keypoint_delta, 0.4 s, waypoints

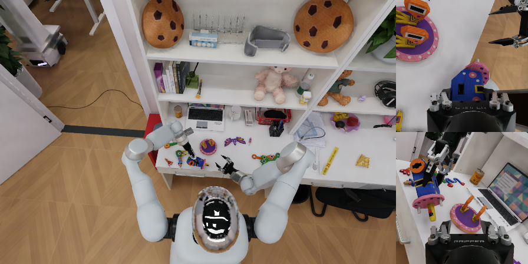R 127 1322 542, -51 43 74, 57 -47 67, 60. L -20 1351 545, 45 81 -38, 29 -54 -79, 64. Camera 1442, -1 87 49, 100 1 0

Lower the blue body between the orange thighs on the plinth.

R456521470482486490469464496 L481499510479517520503477453
